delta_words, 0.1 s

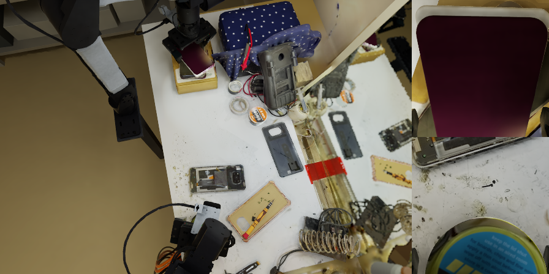R -8 710 -44, 8 90 42, 98 2 -21, 98. L -48 652 466, -2 100 -1, 78 3 62, 98. Camera 743, 0 96 28, 100 0 0

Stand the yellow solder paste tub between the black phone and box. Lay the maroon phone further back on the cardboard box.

R right 2 down 10 near 5 tipnear 2 cw 2 L right 1 down 2 cw 1
